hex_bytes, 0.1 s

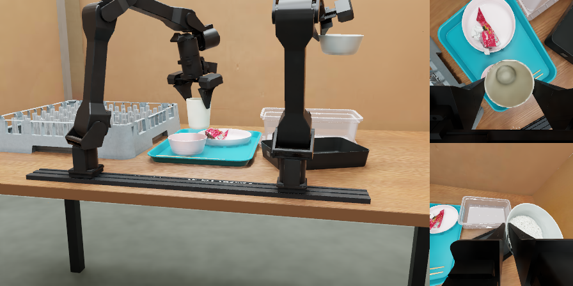R 287 -24 1166, 37 65 67, 93 -25 -26, 4. L -50 165 1217, 16 97 16, 69 1 -72, 69. Camera 319, 0 23 97, 100 0 0

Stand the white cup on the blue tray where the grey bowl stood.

800800800800800800FFF8B985C7B87EE7FF84348A
